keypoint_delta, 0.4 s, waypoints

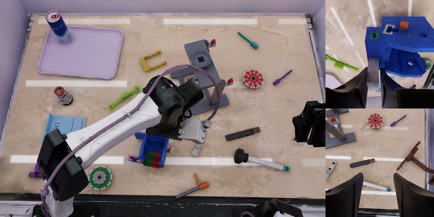R 331 621 220, -3 57 82, 100 0 4, 50. L -38 782 248, 1 100 2, -20 2 -98, 16. Camera 907, -2 93 37, 100 2 0

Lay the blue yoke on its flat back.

R500500500504500500495500500 L501508501502499513496500482
